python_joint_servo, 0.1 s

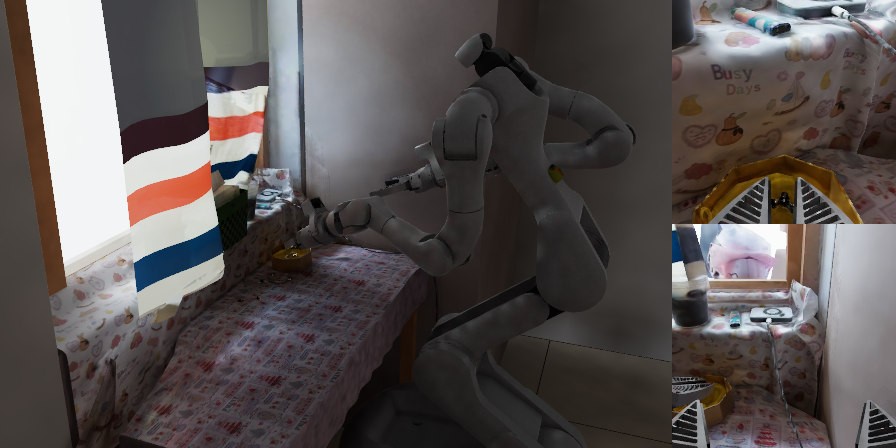R joints -128 4 9 -163 5 -16 5, 334 -275 217, 93 -4 -37, -4 -100 1, 119. L joints 55 -5 29 -107 10 46 -5, 565 -126 58, 73 -44 -51, -52 -85 -1, 18. Camera -281 1666 847, 34 -87 -34, -93 -36 0
right.servo_j([-2.239, 0.077, 0.149, -2.843, 0.090, -0.280, 0.092])
right.gripper.move(0.119)
left.servo_j([0.955, -0.082, 0.506, -1.862, 0.171, 0.797, -0.094])
left.gripper.move(0.018)

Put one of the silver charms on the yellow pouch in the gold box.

left.servo_j([0.956, -0.084, 0.501, -1.840, 0.165, 0.768, -0.091])
left.gripper.move(0.015)
